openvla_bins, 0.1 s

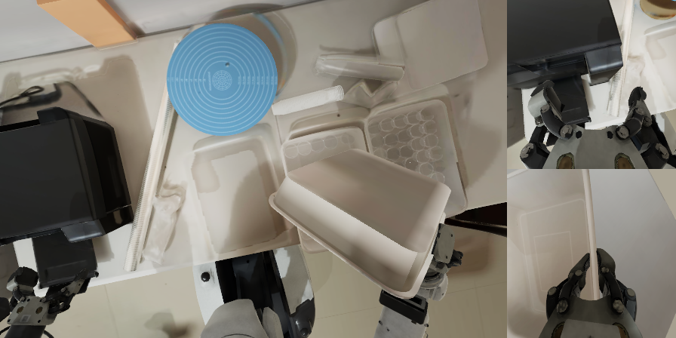R 294 109 361, -41 -59 -69, 75 22 -63, 7. L -461 231 521, 2 -82 58, 100 3 0, 120. Camera 710, 0 4 -100

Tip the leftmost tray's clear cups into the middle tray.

128 128 128 128 128 128 0 128 128 128 128 128 128 255
